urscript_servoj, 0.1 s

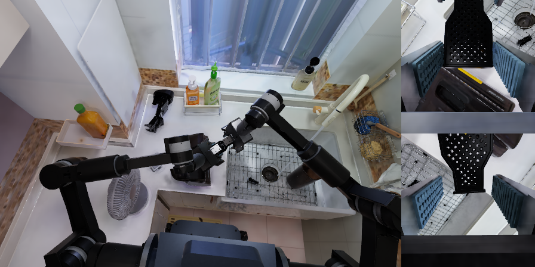R joints 25 89 -54 102 93 -73, 480 -49 235, 24 8 -97, 77 59 24, 53. L joints -29 69 -97 89 -72 153, 437 5 225, 53 -30 -79, -73 -64 -24, 50. Camera 73 53 1082, 45 3 -89, 9 -100 1
servoj([0.4379, 1.5560, -0.9341, 1.7724, 1.6201, -1.2684]) # right
rq_move(94) # right
servoj([-0.5139, 1.2019, -1.6844, 1.5602, -1.2565, 2.6702]) # left
rq_move(103) # left

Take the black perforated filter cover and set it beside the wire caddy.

servoj([0.4690, 1.5551, -0.9313, 1.7936, 1.6364, -1.2694]) # right
rq_move(91) # right
rq_move(121) # left
